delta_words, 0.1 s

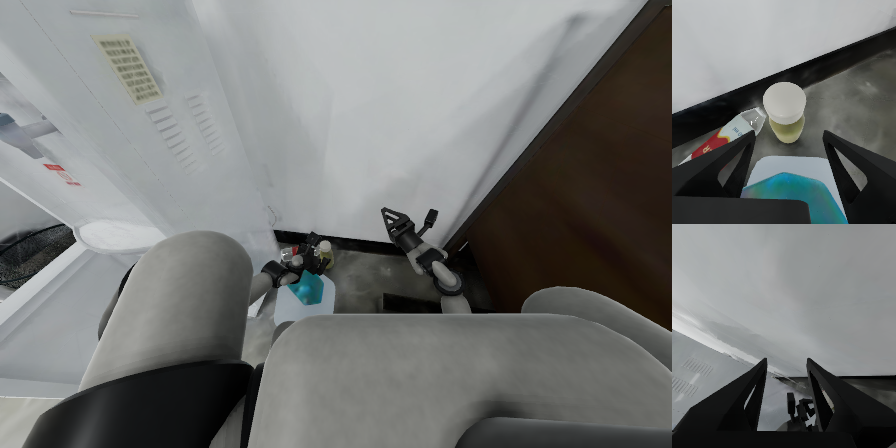R 152 399 425, -47 -13 87, 34 88 32, 49. L -68 633 436, 49 59 64, 80 -1 -61, 83. Base. Camera 743, -1 72 70, 100 1 0

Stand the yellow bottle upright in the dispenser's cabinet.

R right 0 tipaway 0 open 1 L right 2 down 8 away 5 tipleft 1 open 1 B500500500
